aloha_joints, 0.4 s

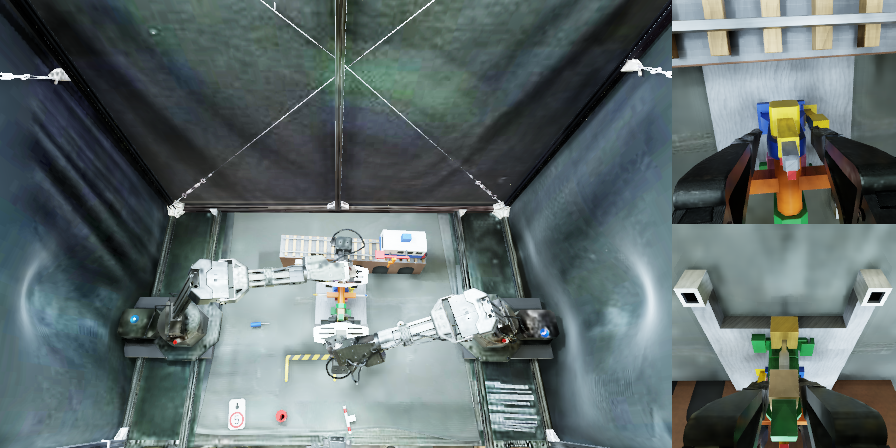R joints 13 29 -5 -34 77 -64, 16 -10 86, 56 -1 -83, 1 100 0, 20. L joints 10 29 -16 13 73 -83, 126 -13 95, 22 -1 -97, -3 -100 0, 37. Camera -228 7 1228, 44 0 -90, 0 -100 0
[0.182, 0.504, -0.280, 0.223, 1.279, -1.444, 0.58, 0.225, 0.498, -0.091, -0.586, 1.348, -1.121, 0.31]

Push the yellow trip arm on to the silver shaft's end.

[0.206, 0.507, -0.284, 0.233, 1.277, -1.440, 0.58, 0.225, 0.498, -0.091, -0.586, 1.348, -1.122, 0.10]
